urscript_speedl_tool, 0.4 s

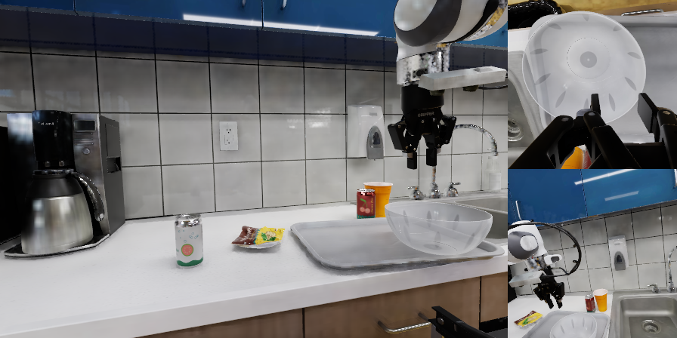R 363 29 535, 10 99 13, -99 12 -11, 43. Camera 234, 0 6 100, 100 3 0

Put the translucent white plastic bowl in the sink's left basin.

speedl(in_tool([-0.010, 0.052, 0.059, -0.02, 0.11, -0.01]), a=5)
rq_move(127)
